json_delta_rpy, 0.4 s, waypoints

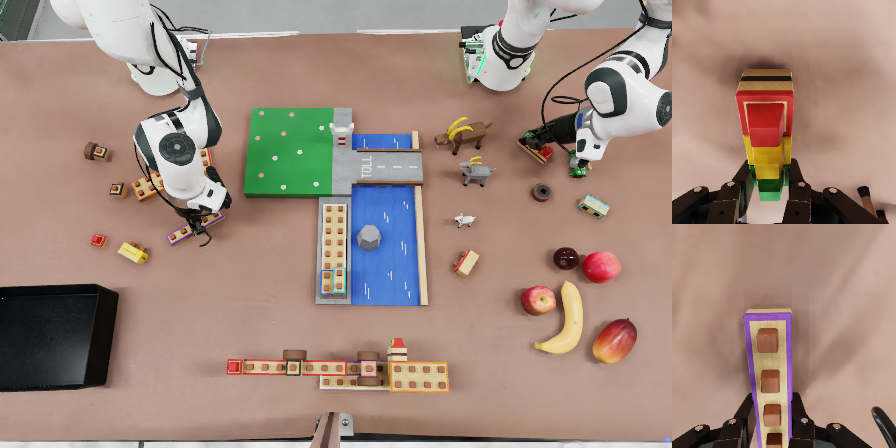R 496 -370 16, 13 -22 -97, 86 52 0, 31. L 238 572 30, -35 -36 -87, 68 -74 3, 31. Camera 855 34 1047, -33 -1 -94, 0 100 -2

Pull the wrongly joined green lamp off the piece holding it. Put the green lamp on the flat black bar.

{"right": {"position": {"x": -0.1, "y": -0.1, "z": 0.1}, "rotation": {"roll": 0.0, "pitch": 0.1, "yaw": 0.0}, "grip": 0.00}, "left": {"position": {"x": -5.7, "y": 4.7, "z": -5.6}, "rotation": {"roll": -2.9, "pitch": 4.5, "yaw": -1.1}, "grip": 0.00}}
